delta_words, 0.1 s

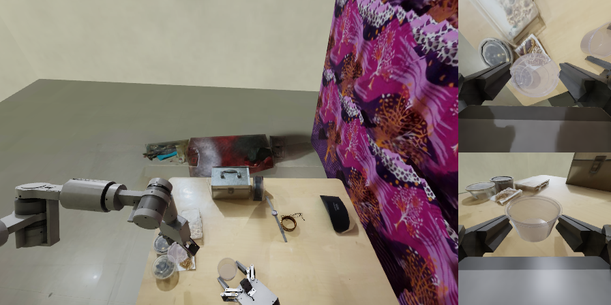R -2 867 284, -59 41 69, 76 0 65, 71. L -168 772 327, 0 100 0, 87 0 -49, 73. Base. Camera 887, 0 68 73, 100 0 0

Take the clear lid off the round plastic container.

R right 0 tipaway 0 close 3 L right 0 tipaway 0 close 3 B500500500
